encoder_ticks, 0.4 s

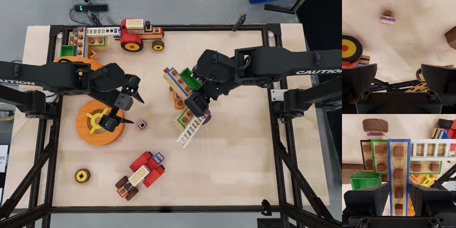R joints -3 83 68 -43 -8 41, 1 -94 190, -11 53 -84, -71 55 44, 31. L joints 4 81 52 -25 17 25, -29 96 143, -26 -58 -77, 90 -44 3, 71. Camera -172 -22 805, 20 0 -98, -1 -100 0
2010,2987,2818,1559,1955,2520,31,2089,2969,2645,1759,2240,2333,71

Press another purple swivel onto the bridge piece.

2010,2987,2818,1559,1955,2520,0,2119,3086,2508,1946,2336,2471,72
